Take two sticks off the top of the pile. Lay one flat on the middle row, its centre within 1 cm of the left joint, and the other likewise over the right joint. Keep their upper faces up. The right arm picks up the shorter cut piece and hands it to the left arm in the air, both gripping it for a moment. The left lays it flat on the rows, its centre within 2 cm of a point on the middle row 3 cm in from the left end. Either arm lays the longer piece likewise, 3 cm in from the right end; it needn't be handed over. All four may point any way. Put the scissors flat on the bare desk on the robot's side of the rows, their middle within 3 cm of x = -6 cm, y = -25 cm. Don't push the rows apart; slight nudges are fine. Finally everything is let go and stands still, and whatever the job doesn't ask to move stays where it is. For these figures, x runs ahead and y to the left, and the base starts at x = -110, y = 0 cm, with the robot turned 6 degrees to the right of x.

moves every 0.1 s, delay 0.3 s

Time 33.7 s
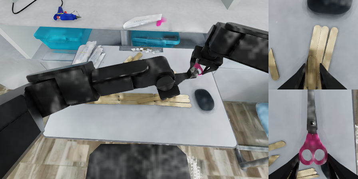C560 R570606331499600497592500462052e620542285 L539609306541591507518500402027e440569296

R490500482500486500490 L466494521502497502500
R491499483501487500490 L470495517500498501500
R491498483501487500490 L468496521500497501500
R494499490501492500490e502486502 L479494519502497500500e483484501
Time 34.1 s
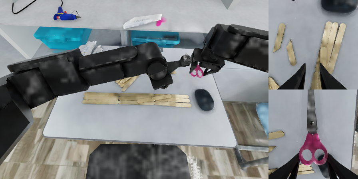C560 R569605328500600498596500473052e622540285 L532603312540591509520501402027e434562299

R493499490501492501490e501485503 L478495520502496501500e483483501
R493497486500489500490 L473496519501498502500
R492499481500487500490 L465502522500497503500
R494500488501491500490 L474502518500496502500
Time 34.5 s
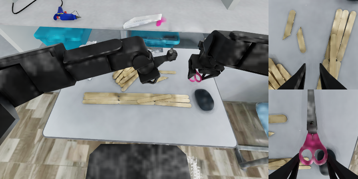C560 R566605321500600499600500490052e623537284 L521602318539591510522501402027e425558297

R494499489501492501490 L477498518501496501500
R493499487501489501490 L474497518501498501500
R492499482500487501490 L464498524501496502500
R494500488500493501490 L473498520501495502500
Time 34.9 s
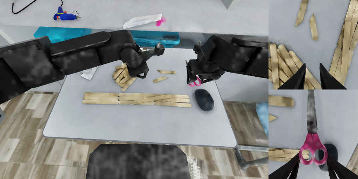C560 R563604316501600499600499505052e624535284 L511603324536593510524502403027e418553296

R494499489500493501490 L477497518500496501500
R492500486500489500490e498489504 L476495519500498500500
R491500482500487500490e498488505 L466495528502496501500
R493499488500492501490 L472495522502495501500
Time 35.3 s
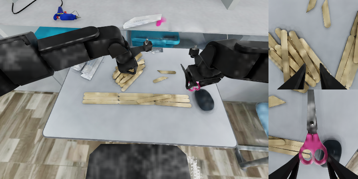C560 R561604310500600499598500520052e624534284 L501603330533594511525502403027e412549295

R493500488501492502490 L475497519501495501500
R491500485501489501490 L475498519500497501500
R491500480499487501490 L467497525501496502500
R488499477499484502490 L471509522501495502500
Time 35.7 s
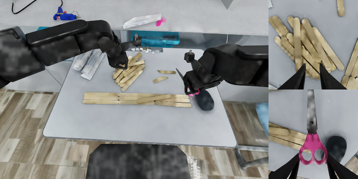C560 R558604305501600499594499534052e624531285 L492603336531594511527503404027e408546293

R486499475500482501490 L483521513501496500500
R485499471499480501490 L493521505
R483500470499479502490 L497517498
R481499470499479502490 L499509499
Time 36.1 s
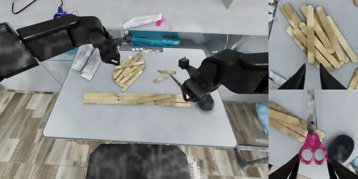C560 R555604298502600500585498552052e623530286 L483604343530595514530504405027e406544292

R481500468498479502490 L501506499
R481499470498479502490 L501506498
R482500469498480501490e479498518 L501506497
R483508472498481502490 L502505497
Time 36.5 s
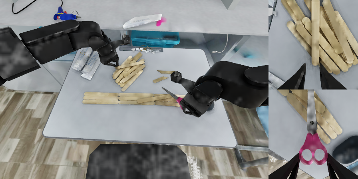C560 R551604287502600501567498574052e620530288 L481608344530594514531504405027e406546292

R486514473497483502490 L502504498
R492514481497491501490 L502504498
R494516485496496501490e495519501 L502504498
R495518490497498501490e500521496 L502503498
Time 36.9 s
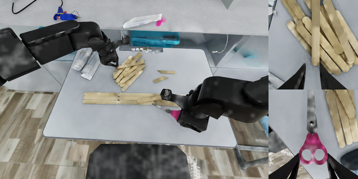C560 R545605278502600503544497590052e614531293 L481609345530594514532504405027e406546292

R496519492496501502490 L502501499
R497515499497501501490
R498512499
R498511497e502511496
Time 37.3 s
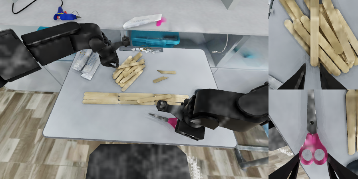C560 R544610274502600502537498593052e612537294 L481610344530595514531504405027e406546292

R498512495498501502490e503513494
R497512496497502502490
R501510498497502501490
R500508498498502501490
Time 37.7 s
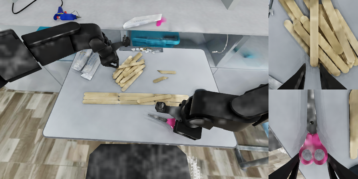C560 R543613274502600502536497593052e612540293 L481610344530595514531504405027e406546292

R501507496497502501490
R499506495497501501490e503506496
R500506496497502501490e503505496
R498506496497502502490
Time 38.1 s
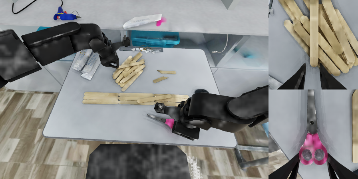C560 R543614274501600502537497593052e612542292 L481610344530595514531504405027e406546292

R500504497497502501490
R501503498
R500502499
R501501499
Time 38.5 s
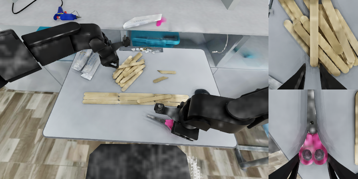C560 R543615274500600501537499593052e613543292 L481610344530595514531504405027e406546292

hold
hold
hold
hold
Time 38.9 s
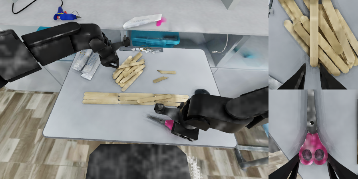C560 R543616273500600500538500592052e613543292 L481610344530595514531504405027e406546292

R500500500500500500517
R500500500500500500517
R500500500500500500515
hold
hold
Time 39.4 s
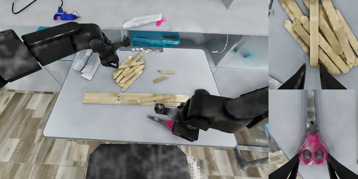C560 R543616273500600500538500592059e613543291 L481610344530595514531504405027e406546292

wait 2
R500497500
R500494500
R499479502
R498465502
R494466518504496505496
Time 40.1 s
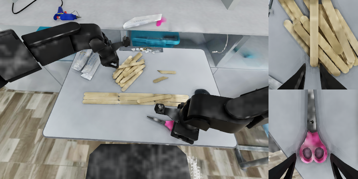C560 R543616273501600499538500592067e613542292 L481610344530595514531504405027e406546292

R494477529504494508500
R500486534504498506500
R501493540505499505493
R499497540504497506493e507482495
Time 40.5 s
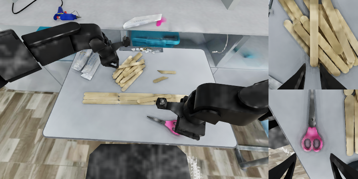C560 R543606275498600498534502594065e615535292 L481610344530595514531504405027e406547292

R501499544504498505500
R503499546504498504493
R501500545504498505493
R501499546504498506500
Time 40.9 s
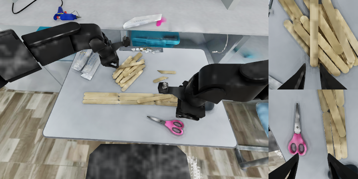C560 R542603288488599501527502596057e620528289 L481610344530595514531504405027e406547292

R502499545503498506494
R503499547503498505494e500501500
R501498546503498505500e497503502
R498499546503498507493
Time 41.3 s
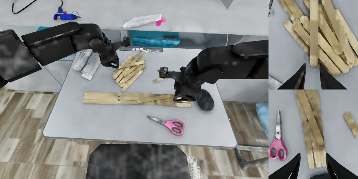C560 R541604301480598502520502598050e621524288 L481610344530595514531504405027e406547292

R498504541502496506493
R496503542502496505500
R496502544502496506494
R498502542503497505494
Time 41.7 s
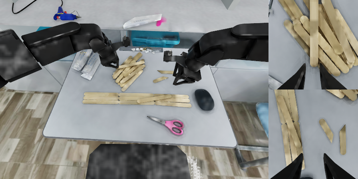C560 R543603319469595503514501599039e621523289 L481610344530595514531504405027e406547292

R499503539503498503500
R497502528502498502500
R496507518e491511506
R496512509502498501500e494514504
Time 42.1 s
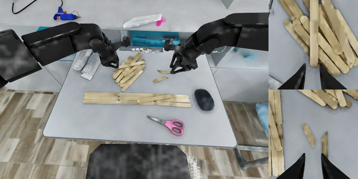C560 R542604331461592501508502600031e616524292 L481610344530595514531504405027e406547292

R494516502
R495518499
R494514500
R494512499
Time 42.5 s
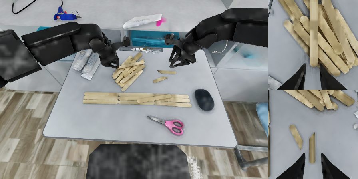C560 R542605340458591504507499600031e614526294 L481610344530595514531504405027e406547292

R495512497
R495513496
R494512496
R494511496
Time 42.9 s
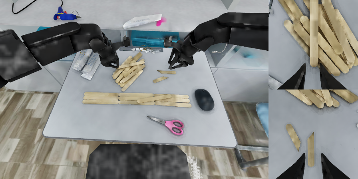C560 R542608341458590504507499600031e612528295 L481610344530595514531504405027e406547292

R494509496
R495508496
R495508496
R495508496
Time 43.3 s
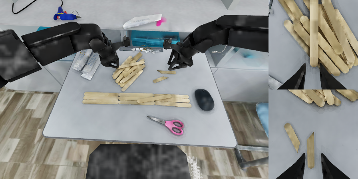C560 R542610341457590504507499600031e612529295 L481610344530595514531504405027e406547292

R495507496
R495505496
R497502499
hold
hold
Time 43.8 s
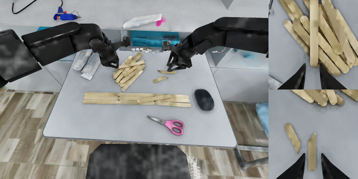C560 R541611340458591503506500600031e611530296 L481610344530595514531504405027e406547292

hold
hold
R500507499 L501504499
R499514499 L501508498
